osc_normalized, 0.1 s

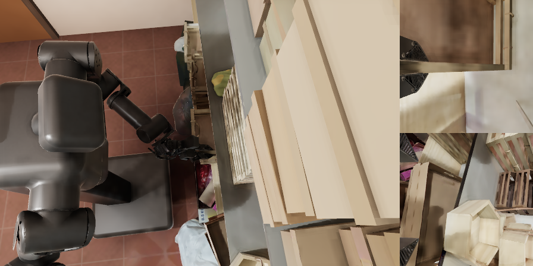R 271 -433 56, 75 32 -57, 38 -92 -1, 103. L 402 54 -179, 78 -2 -63, -4 -100 -2, 16. Camera 323 -239 950, 3 33 -94, 99 -10 0

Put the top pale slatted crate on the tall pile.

[0.000, 0.000, 0.000, 0.000, 0.000, 0.000, -1.00, -0.060, -0.003, 0.015, -0.006, -0.004, -0.071, 1.00]
